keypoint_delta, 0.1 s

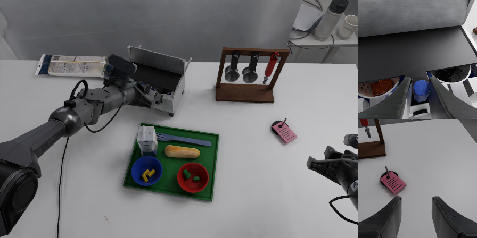R 351 538 253, 19 57 80, 97 1 -24, 31. L -104 609 500, 44 56 70, 85 0 -53, 15. Camera 722, 0 84 54, 100 0 0

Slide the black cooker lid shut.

R500500500495500501504500499 L510500523487502507512502491
